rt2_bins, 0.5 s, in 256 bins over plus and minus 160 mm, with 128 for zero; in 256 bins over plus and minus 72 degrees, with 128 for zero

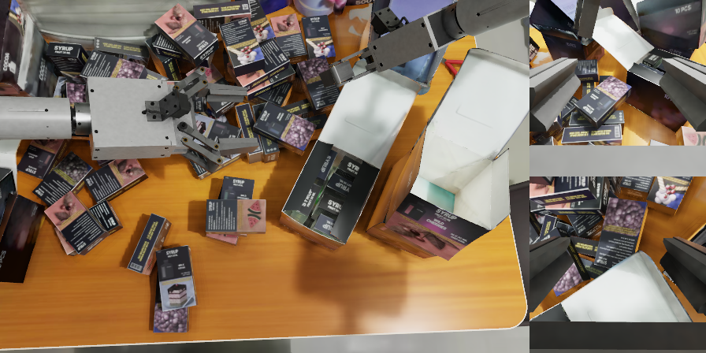R 694 -230 144, 22 41 -88, 52 -82 -25, 72. L 592 -74 187, 16 -90 -40, -98 -18 1, 65. Camera 353 -82 728, 28 -3 -96, -2 -100 2

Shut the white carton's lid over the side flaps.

0 117 137 142 128 128 128 4 128 128 128 128 128 128 27
